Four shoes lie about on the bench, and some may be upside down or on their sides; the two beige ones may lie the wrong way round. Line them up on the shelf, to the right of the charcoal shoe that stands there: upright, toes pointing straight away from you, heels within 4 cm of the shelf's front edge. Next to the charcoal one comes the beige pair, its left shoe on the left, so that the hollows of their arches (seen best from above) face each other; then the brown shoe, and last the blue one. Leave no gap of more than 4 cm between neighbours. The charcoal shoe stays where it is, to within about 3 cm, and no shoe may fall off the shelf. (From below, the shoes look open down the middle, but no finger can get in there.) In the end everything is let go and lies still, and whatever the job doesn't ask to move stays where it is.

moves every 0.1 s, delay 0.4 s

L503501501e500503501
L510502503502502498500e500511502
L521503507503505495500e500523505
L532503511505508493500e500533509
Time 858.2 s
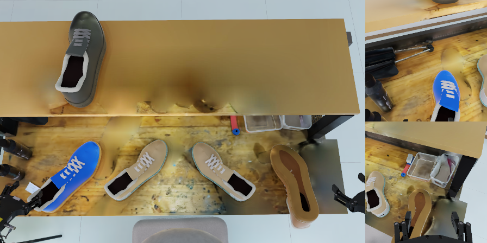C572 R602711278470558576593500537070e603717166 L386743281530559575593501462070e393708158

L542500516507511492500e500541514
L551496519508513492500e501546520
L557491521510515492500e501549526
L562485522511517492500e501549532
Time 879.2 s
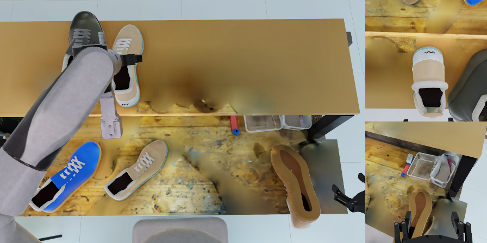C572 R602711278470558576593500537070e603717166 L459684353502585552400504497069e415642255

L500499497501502500500e496499497
L501497489501507501500e488499491
L501495478502513501500e477499483
L504493467503519501500e468500475
L505493456504522502500e463503469
L506495449504524504500e462506467
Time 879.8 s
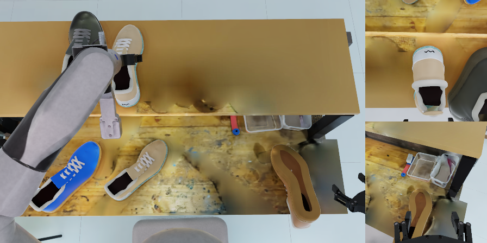C572 R602711278470558576593500537070e603717166 L459683352502585553400503499069e414641254

L506498446504524504500e464510468
L505501449504521504500e468512471
L503502458504516504500e475511477
L502501473503510503500e485508486
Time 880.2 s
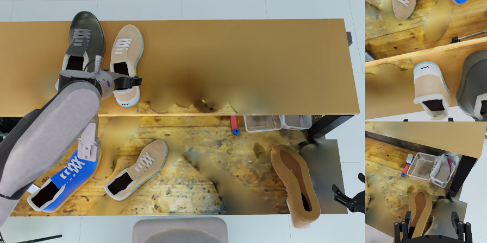C572 R602711278470558576593500537070e603717166 L461682335515583554405497531069e401643244

L501500489501504501500e494504494
L501499498
hold
hold
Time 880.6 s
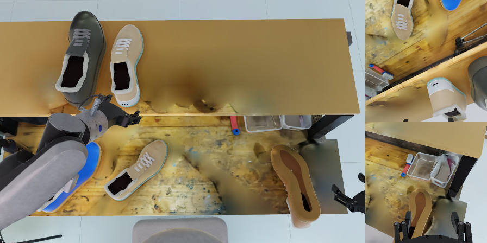C572 R602711278470558576593500537070e603717166 L462683320523582553414491551069e391646235

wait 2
L498511499499501500500e497504502
L493540498495502503500e491512508
L486576492489504506500e485523516
L484604480485507507500e480533519
L487616464483510506500e477540517
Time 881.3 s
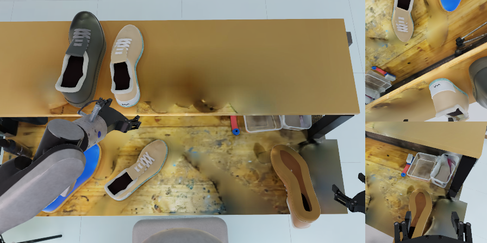C572 R602711278470558576593500537070e603717166 L462684318523582553416490553069e389648235

L492613449482512505500e478542513
L496596441484513503500e481539508
L500572444487511501500e485533503
L502543461491506500500e490521501
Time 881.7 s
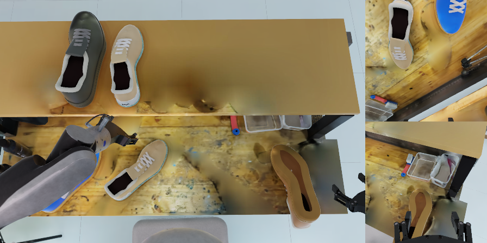C572 R602711278470558576593500537070e603717166 L456720311519591537423490563069e383658240

L501518483496502499500e496509500
L500504497
hold
hold
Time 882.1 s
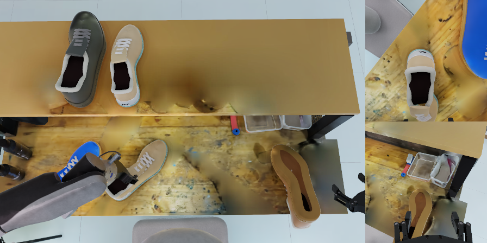C572 R602711278470558576593500537070e603717166 L455750291519597517433500574069e377669243

hold
hold
L499506500
L498512501
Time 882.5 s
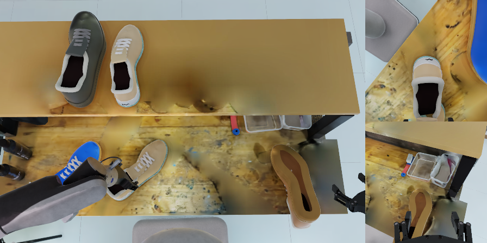C572 R602711278470558576593500537070e603717166 L455751291520597517433501575069e376671243

L498516500500498500500
L499513500
L499513499
L499515500
L500517498
L500516498
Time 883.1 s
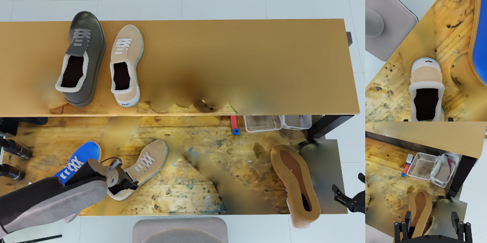C572 R602711278470558576593500537070e603717166 L455755291520596518432500573069e376673244

L500513498
L500513498
L500513498
L500510498
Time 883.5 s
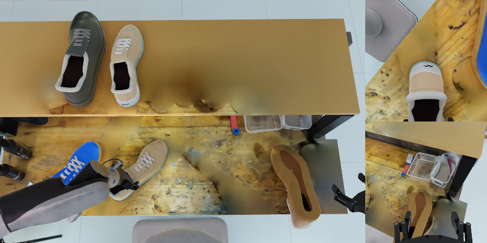C572 R602711278470558576593500537070e603717166 L454761292520596518432500573069e376675245

L500506498
L500503499499500500460
L500502500499500500460
L501501500500500500460
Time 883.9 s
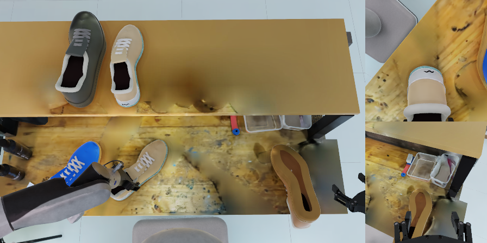C572 R602711278470558576593500537070e603717166 L454765291520596518432500573069e376676246

L501501500500500500460
L501501500500500500460
L500498500
L500495500
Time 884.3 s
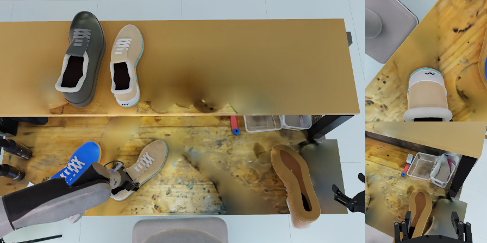C572 R602711278470558576593500537070e603717166 L454766291520596517432501573066e376677246

L501496506502500499490
L501497514504500497490
L501498517504500495490
L500499515504500496490
L500500515506499494490
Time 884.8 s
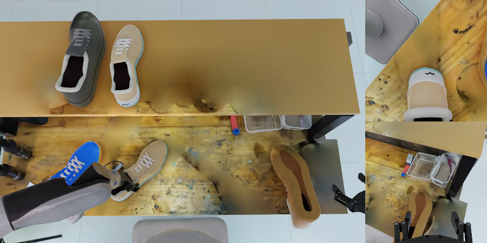C572 R602711278470558576593500537070e603717166 L454765291520597517432501573066e376677246

L501500516508499492490
L500500510505499494490
L500501506505500494490
L500501507508500492490
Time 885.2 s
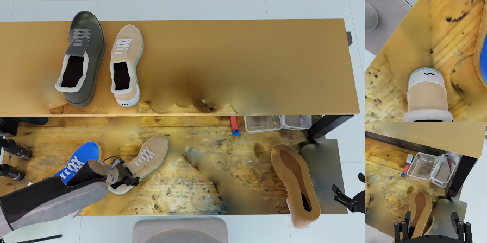C572 R602711278470558576593500537070e603717166 L455765296525594522433500574066e374679244

L500495505505499494490
L500489503
L502484503
L502482505
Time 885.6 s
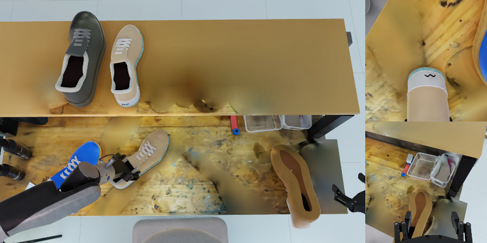C572 R602711278470558576593500537070e603717166 L455765301536588532433500574065e371684239

L502482506
L502482506
L502482506
L502487505
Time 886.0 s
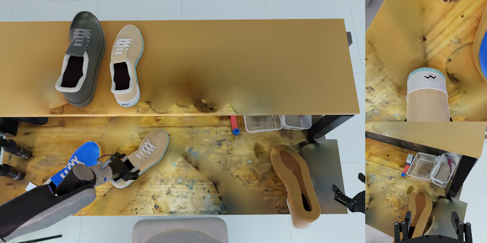C572 R602711278470558576593500537070e603717166 L456761301537587532432502574065e369685236

L501492504
L500496502
L500497502
L500498502
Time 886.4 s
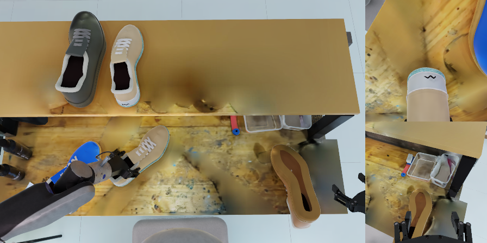C572 R602711278470558576593500537070e603717166 L456756302537587533432502574065e369684236

L500498502
L500498502
L500498502
hold
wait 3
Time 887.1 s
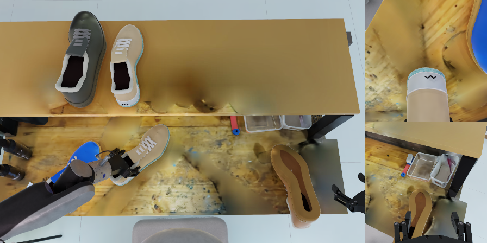C572 R602711278470558576593500537070e603717166 L456755302537587533432501574065e370684236

L504492501e501496501
L513470501501503498490e503488502
L525442499502508495490e506477501
L534418492503511494490e508468498
L538405479504512494490e511463493
L539405464505514495490e512462487
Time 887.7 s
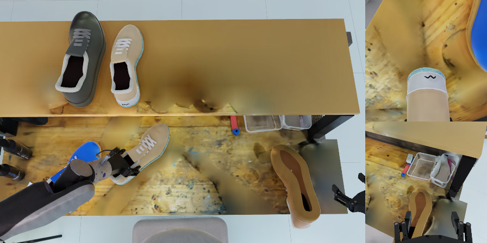C572 R602711278470558576593500537070e603717166 L458752302538586533433502574065e370682236

L534416455505514496490e511465483
L527436456504512498490e510472483
L516461470503507499490e507482488
L506484488501503500490e503492495
